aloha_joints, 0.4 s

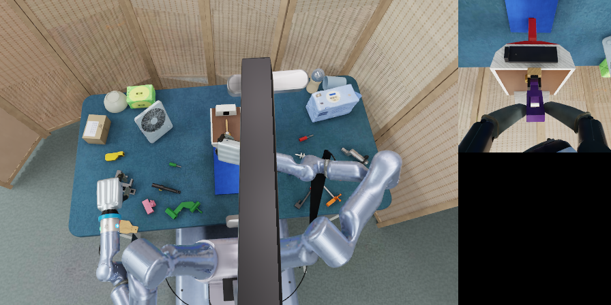R joints 47 -67 43 -118 118 -12 84, 383 -3 278, 72 2 -69, -2 100 2, 17, tips 3 79 130, 5 120 137, -7 87 84, -25 86 81, -44 91 80. L joints 56 -119 -87 -116 40 -28 101, 281 381 214, 47 -24 -85, 88 15 45, 18, tips -1 72 135, 1 115 142, 11 83 87, 29 84 82, 48 90 80. Camera -38 22 1253, 37 -2 -93, -8 -100 -1
[0.980, -2.071, -1.522, -2.022, 0.695, -0.489, 1.761, 0.18, -0.001, 0.072, 0.135, 0.001, 0.115, 0.142, 0.011, 0.083, 0.087, 0.029, 0.084, 0.082, 0.048, 0.090, 0.080, 0.825, -1.166, 0.757, -2.066, 2.058, -0.215, 1.474, 0.17, 0.003, 0.079, 0.130, 0.005, 0.120, 0.137, -0.007, 0.087, 0.084, -0.025, 0.086, 0.081, -0.044, 0.091, 0.080]

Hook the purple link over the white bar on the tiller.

[0.980, -2.071, -1.522, -2.022, 0.695, -0.489, 1.761, 0.24, -0.001, 0.073, 0.134, 0.001, 0.115, 0.142, 0.011, 0.083, 0.087, 0.029, 0.084, 0.082, 0.048, 0.090, 0.080, 0.769, -1.331, 0.492, -2.113, 1.874, -0.581, 1.121, 0.00, 0.003, 0.078, 0.130, 0.005, 0.120, 0.137, -0.007, 0.087, 0.084, -0.025, 0.086, 0.081, -0.044, 0.091, 0.080]
